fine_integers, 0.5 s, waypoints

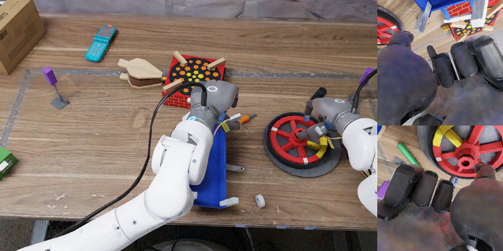R 515 -284 78, 12 14 -98, -89 46 -4, 39, tips -56 -135 240, -52 -184 239, -21 -141 139, -5 -146 136, 10 -155 126. L 502 -93 150, 27 -26 -93, 96 9 25, 33, tips -47 142 228, -47 184 227, -19 147 133, 3 148 132, 18 156 121. Camera -6 14 848, 56 0 -83, 1 -100 1
51546,-28391,7787,-15460,25293,904,3944,-5597,-13480,23978,-5209,-18440,23911,-2113,-14131,13887,-537,-14582,13584,974,-15540,12594,50242,-9303,15049,18926,20122,-70,3295,-4709,14161,22807,-4692,18394,22744,-1877,14733,13304,265,14788,13196,1845,15649,12142

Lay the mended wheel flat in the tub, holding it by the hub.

51562,-28269,4052,-15393,25402,985,4815,-5737,-13187,24015,-5364,-18770,23966,-2120,-14140,13874,-537,-14581,13584,974,-15540,12594,50244,-9304,15062,18903,20120,-44,3464,-4711,14174,22804,-4649,18273,22708,-1881,14740,13294,262,14793,13187,1845,15649,12142
